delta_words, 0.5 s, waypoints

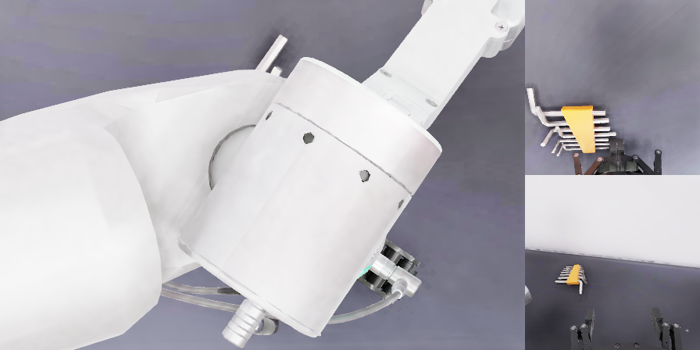R 221 560 157, -14 58 80, 99 1 17, 70. L -2 709 73, 4 100 5, 82 0 -57, 0. Camera 718, -6 99 15, 100 6 0

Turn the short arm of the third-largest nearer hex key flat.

L left 27 up 25 away 28 tipnear 6 cw 10 tipleft 5
